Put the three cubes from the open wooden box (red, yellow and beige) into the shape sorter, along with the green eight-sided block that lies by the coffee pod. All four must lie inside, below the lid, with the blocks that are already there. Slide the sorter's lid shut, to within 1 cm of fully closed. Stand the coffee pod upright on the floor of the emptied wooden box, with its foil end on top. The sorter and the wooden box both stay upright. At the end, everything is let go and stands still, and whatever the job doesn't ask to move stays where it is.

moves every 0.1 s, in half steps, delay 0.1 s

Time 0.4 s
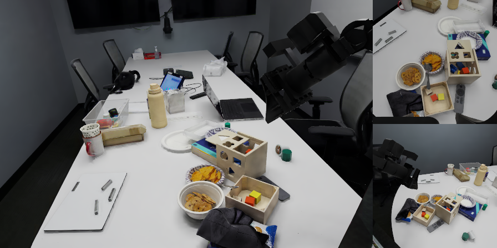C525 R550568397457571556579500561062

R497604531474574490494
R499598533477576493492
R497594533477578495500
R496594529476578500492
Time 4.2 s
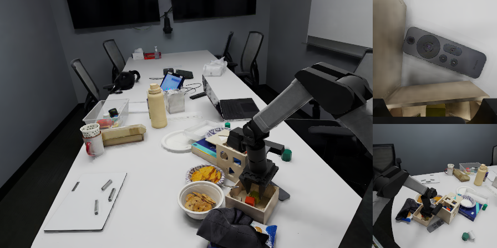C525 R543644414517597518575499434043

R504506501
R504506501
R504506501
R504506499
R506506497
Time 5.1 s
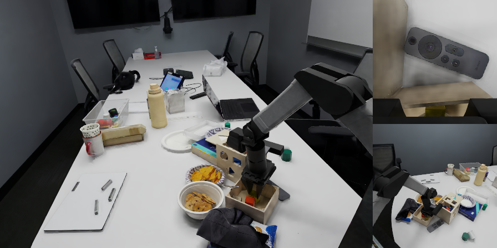C525 R543644415517597519575500433026

R505504495500500498493
R505502495498500498493
R497462505505500503490
R490424514509500509490
R488372514514496512504
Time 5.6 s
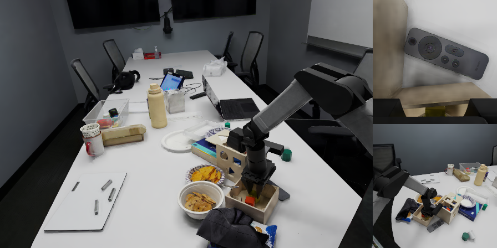C525 R544644414518597519575499433026

R485326521519490515500
R482318529521468517500
R486338528516448512500
R490374528511432506500
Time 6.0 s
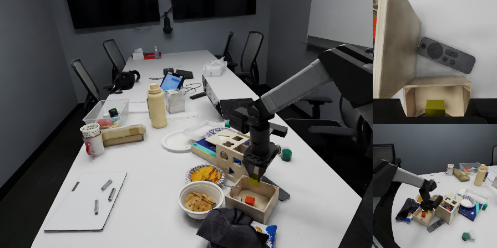C525 R544622416512596526580506441026

R487394530509422507500
R479400534509416509500
R475398536512414510500
R474412539510412513500
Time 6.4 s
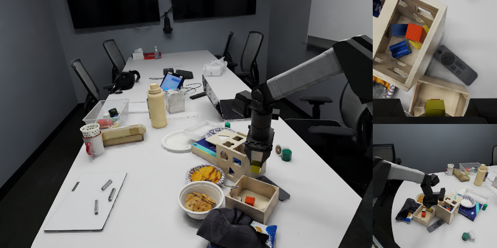C525 R544614420503596529596506472026

R474430539508412511500
R473432545508410511500
R471436551510410511500
R470448557510410513500
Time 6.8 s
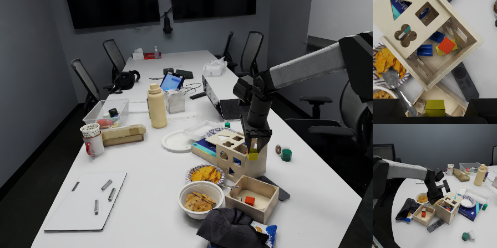C525 R543605427488594531599510510026

R473458561508410513500
R472466567510410515500
R469468576513412518500
R468476570511418519500
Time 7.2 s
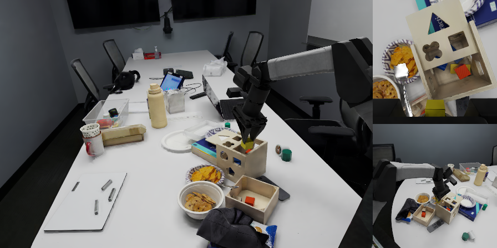C525 R541603437473593524587513547026

R469484563509424519500
R472500543506442515500
R474512528504456514500
R479502511502470510500
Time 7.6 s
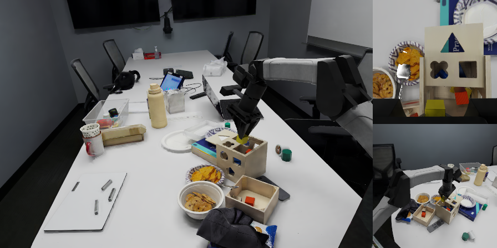C525 R540606445464592515571517569026

R481490507504480510500
R483478507507486509500
R485472508507490509500
R487472508507492509500
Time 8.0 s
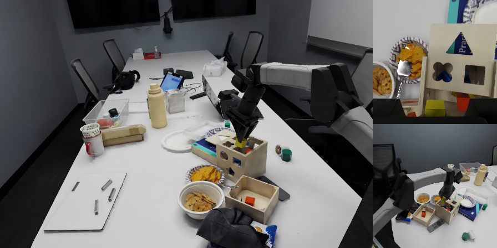C525 R540608445462592512567518572026

R485472508507494509500
R489478506505494507500
R491480505505496505500
R495484505
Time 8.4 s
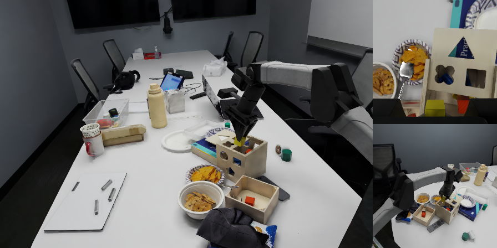C525 R538605446459590513564518575026

R500494500
hold
hold
hold
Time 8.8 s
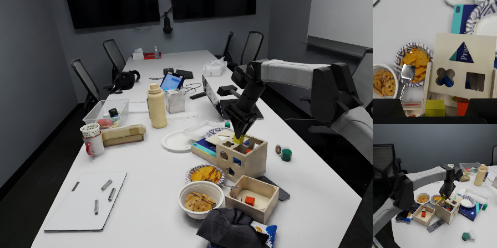C525 R538605446458590513563518575026

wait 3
R502518498497502496500
R503536495493502495500
R507570493489502492500
R508600489482502489500
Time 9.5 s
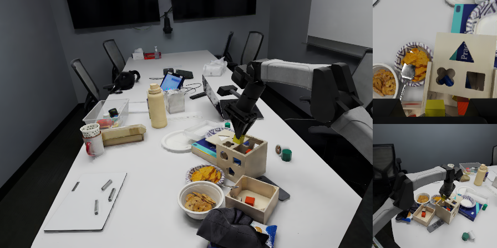C525 R538605446459590512563519575026

R512622484480502487500
R513628482477502485500
R513606482482502489500
R512588484486502490500
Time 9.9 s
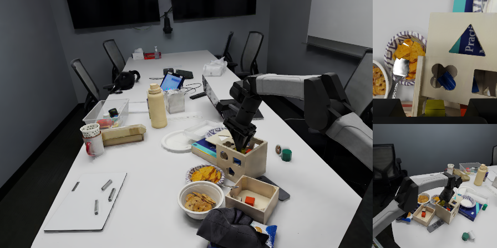C525 R539622444464593503564523573026

R510564488491502491500
R510554486491502491500
R510550486491502491500
R510542488493502493500
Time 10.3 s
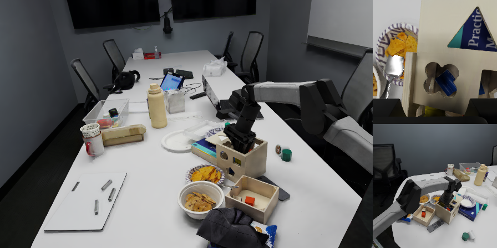C525 R539627444465594501565524572026

R507530493495502495500
R505522495497502494500
R505522495497502494500
R505522495497502496500
R505520495
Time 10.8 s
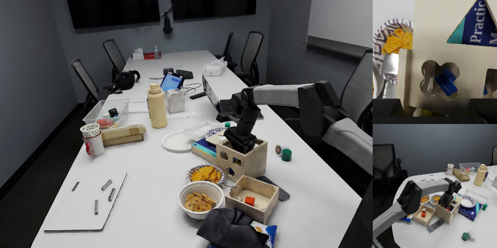C525 R539628443465594500565524572026

R505518493
R506518489495502495514
R505514491495502497508
R503506495
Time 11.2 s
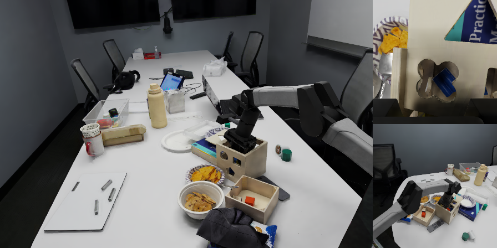C525 R541630444467594501566522572038

R499506492
R499504492
R499504494
R499504494
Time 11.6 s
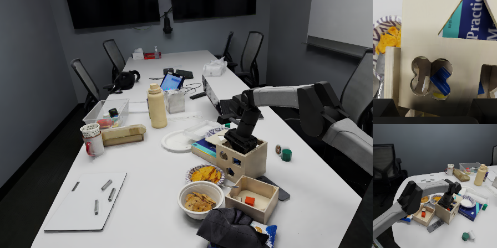C525 R541630443467594501566523571033

R499504494
R493462505505500505500
R489420518515500508500
R486370528524500512500
R482322537535500519500
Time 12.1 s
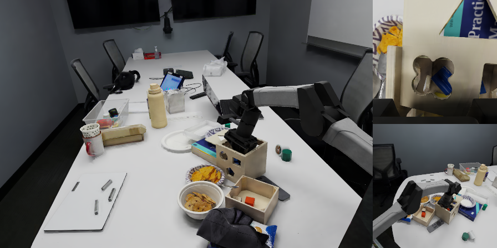C525 R540629443466594500566524571033

R497298549541506518500
R515294556543512518500
R565344565535530505511
R617398573523546494511
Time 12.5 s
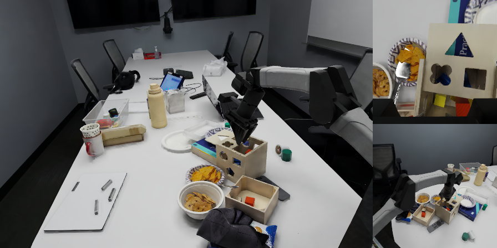C525 R540605448459590516567518572039

R655452575514560484511
R668480575509566480500
R661512562507568477506
R650536556505568477500
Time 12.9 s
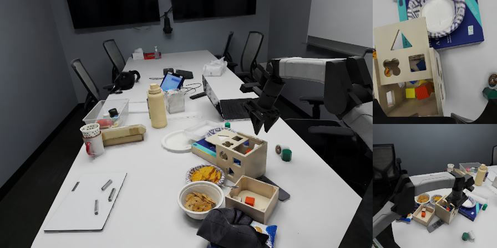C525 R565608459475593526588510546050

R640554539501568478500
R634560540503568477500
R611572537501558482500
R588582535502548486500
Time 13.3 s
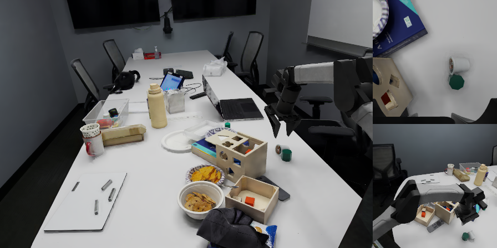C525 R586619465493595530599502515052

R553568530503530491500
R527548528505518493500
R512514524507510495500
R506490525510506496500
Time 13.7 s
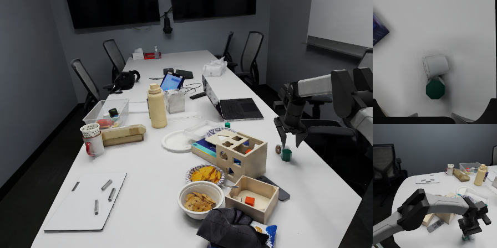C525 R592633467500596527600499502052

R504474528512504498500
R502470528514502498500
R502470528512502498500
R503472522510500498500
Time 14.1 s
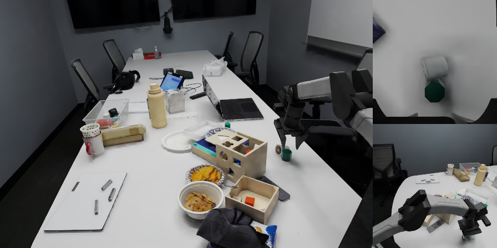C525 R592633468501596529600499501052

R503472520510500498500
R501474518508500499500
R500476516508500499500
R500478514506500499500
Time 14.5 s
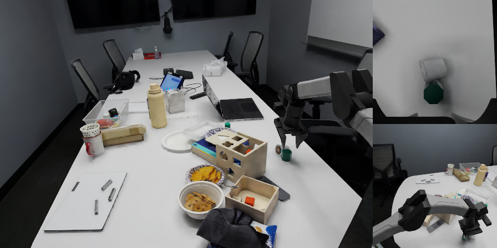C525 R592632469502595531600498501052

R501488504
R499488504
R500492500
R500492500
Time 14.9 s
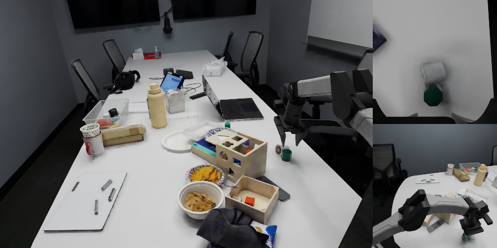C525 R593631470502595532600497500052

R500494500
R498494500
R498494502
R500494502
R500496502
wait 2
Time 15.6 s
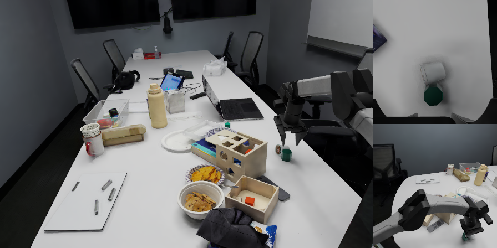C525 R593630470502595532600498500052

R499518508502500500500
R500540514504500501500
R499562518506500501500
R498586510
R498598490492498499500
R501606484488498500500
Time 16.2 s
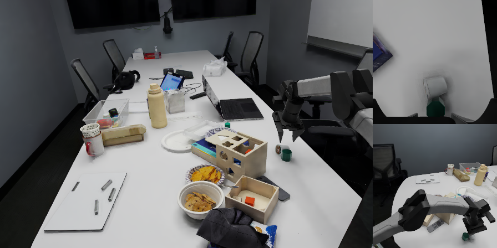C525 R591632477501591542600499500052

R503590477488498498500
R502576473486498498500
R502572471486498498500
R503572469486500498500
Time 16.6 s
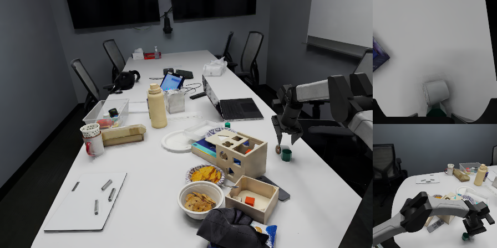C525 R591634478501590543600499500052

R503572469484500499500
R505572469484500499500
R505566469484500499500
R503542477490498500500
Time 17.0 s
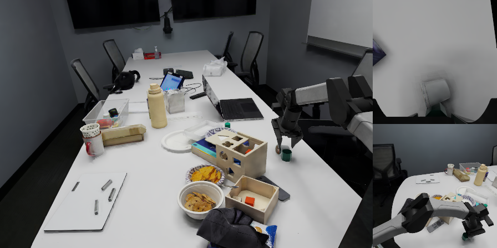C525 R592641476501592539600499500052

R500514488496498501475
R498496500500498500475
R497490507502498502488
R499490508504500501494
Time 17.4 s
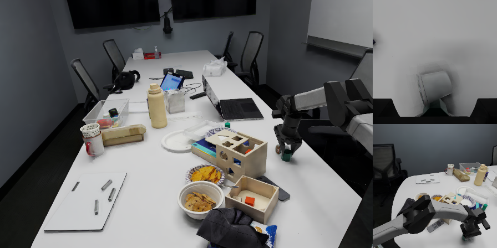C525 R592644473501594535600498500034

R499490508504500499493
R499490506502500500493
R498446510506500501490
R499402516510500500490
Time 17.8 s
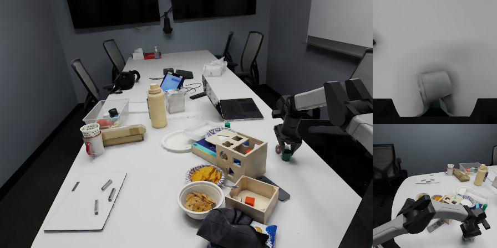C525 R592644473501594535600498501034

R488356500510494502504
R475312498517488503500
R449292482517474507500
R425304457513460508500
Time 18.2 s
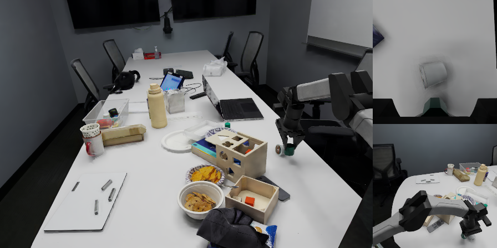C525 R592626470501594535600498504034

R392342442510446513500
R375374436508440515500
R364398434507434519500
R362406432507434519500
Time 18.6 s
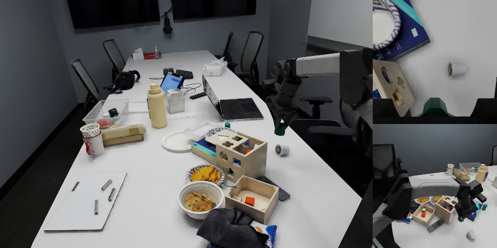C525 R574605461485591537595503532034

R356438431503432520500
R351468428499432520500
R361484437497440521500
R375488449497446521500
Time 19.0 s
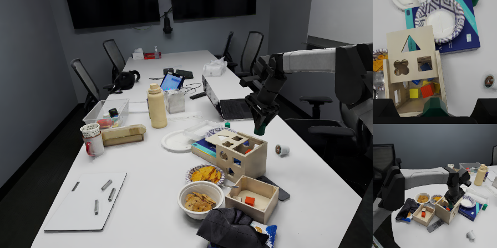C525 R552600451466590528578511562034

R412500469498464514500
R441518487498476510500
R471520494497488505500
R484512502499494504500
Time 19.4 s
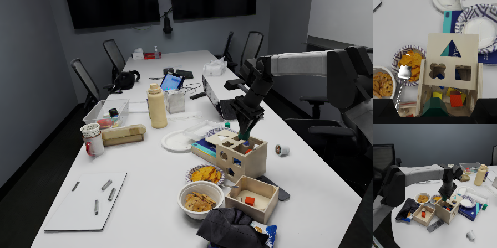C525 R542602446457588520567516573034

R486498504
R486490504
R489492506
R489492506
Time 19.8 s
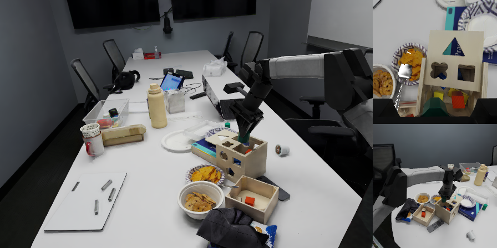C525 R542603446457588519566517573034

R489492506
R490494504
R494500501
R498504498
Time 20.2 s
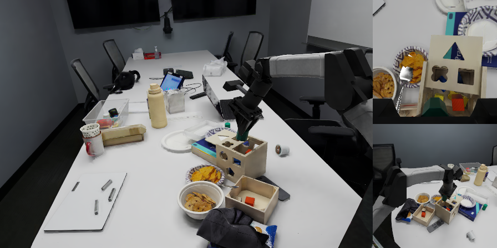C525 R541601447455587520565517574034

R498506498
R500506498
hold
hold
hold
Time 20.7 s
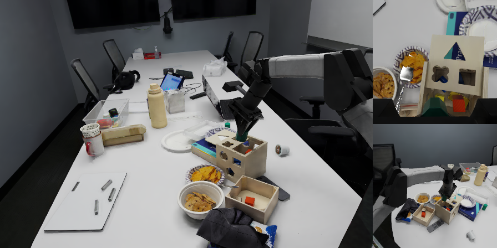C525 R540602447455587520565517574034

R497524496494498499500
R497546492490498498500
R498582488483498495500
R502604486481498493500
R504598485481498493500
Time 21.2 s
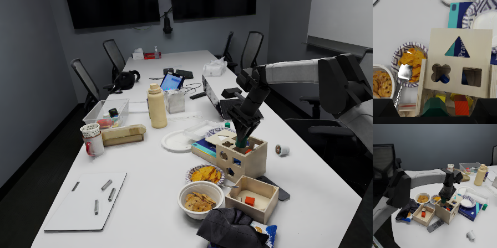C525 R540612446457589513565521573034

R508582485485498492500
R506552489489498496500
R503530495493500497500
R502512500
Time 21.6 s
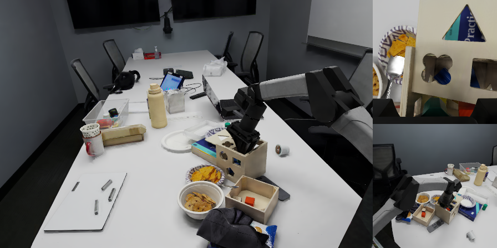C525 R541625443460592505565524572034

hold
hold
hold
hold
hold
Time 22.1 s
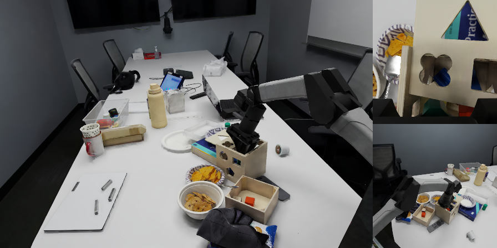C525 R541625444460592505565524572034

hold
hold
R502500500500500500514
R500500500500500500508
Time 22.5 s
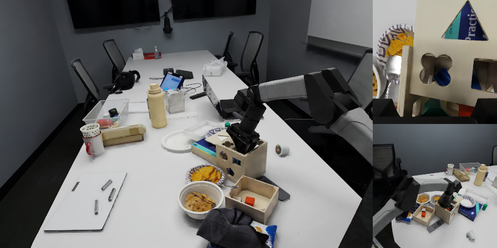C525 R541625443460592505566524572037

hold
R500500500500500500495
R500500500500500500505
hold
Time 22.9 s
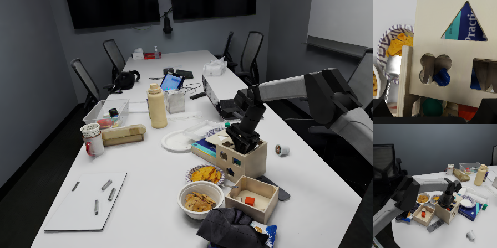C525 R541625443460592505566524572042

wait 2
R495458509509500505500
R491416518518500509500
R489384520524500512500
R489352520529498516500
R497366482535490515500
R507402440536484511500
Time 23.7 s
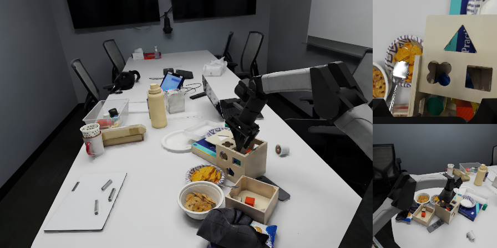C525 R539611447454587516564519575042

R518462380531474503500
R521506347528468500500
R519542335524468498506
R518558343524472500506
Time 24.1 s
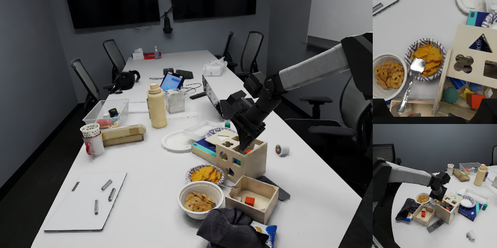C525 R540610426446581523550509586044

R515564374523478503500
R512568395519484503500
R514570433510492498500
R518574457501496494500
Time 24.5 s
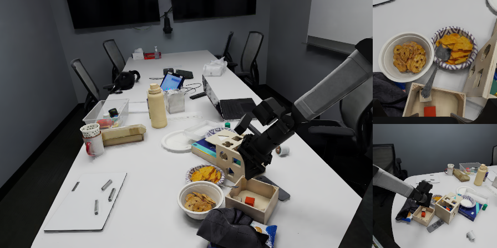C525 R539623408440576524539502592049

R517548481501500494500
R520538485499502492500
R522524482499502492500
R516516487501502494500
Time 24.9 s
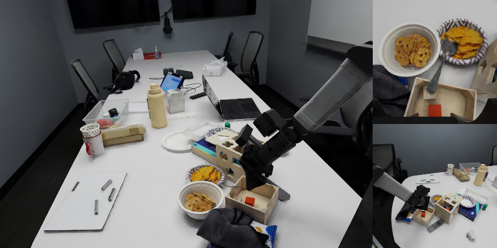C525 R539627408440576524539501592049

R518516487501502494500
R518516487499502494500
R514512488
R507504495
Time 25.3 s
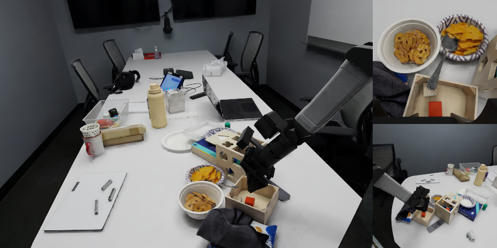C525 R541629406442578525540501592049

hold
hold
R498496502
R498494502
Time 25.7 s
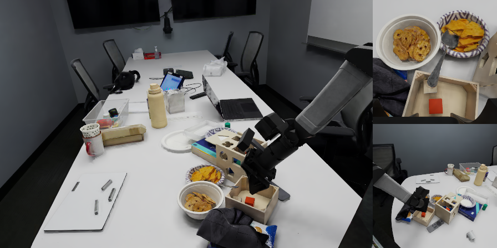C525 R541629406443578525540500592049

R498494502
R498494502
R498494500
R498496500
R498496500
R498496502
R496512499500496502500
R491528497498492502500
R491556497498492500500
R493588493494492499500
R496590490493494497500
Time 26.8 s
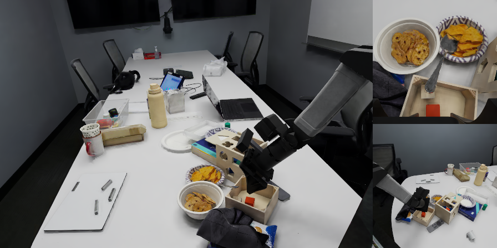C525 R539634408440576526538498592049

R498576488494496499500
R496552490
R498544490
R502536488494496499500
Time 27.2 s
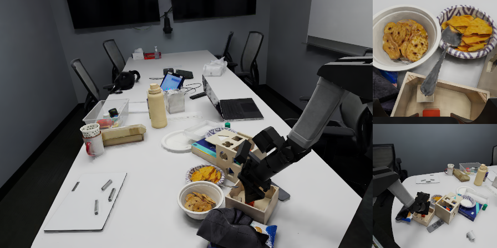C525 R539641409440576526537498593049

R502528488494498499500
R500520490494498499500
R500520490494498499500
R500520488494498499500
